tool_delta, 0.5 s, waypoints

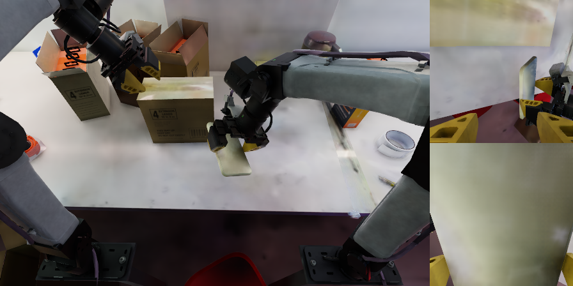R 40 432 333, -37 93 -3, 89 37 27, 89. L -161 282 421, 53 84 13, 83 -55 13, 47. Camera 570, -1 78 63, 100 1 0

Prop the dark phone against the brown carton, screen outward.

R514403466549502459482 L486512535483486489492
